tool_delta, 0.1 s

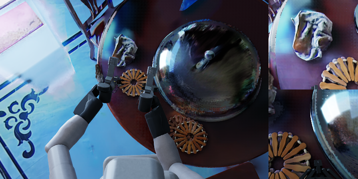R 85 1242 485, 15 77 62, 97 0 -23, 0. L -112 1240 533, 15 77 62, 97 0 -24, 0. Camera 1272, -1 94 35, 100 1 0

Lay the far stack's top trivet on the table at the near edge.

R494498510500500500500 L494500511500500500500
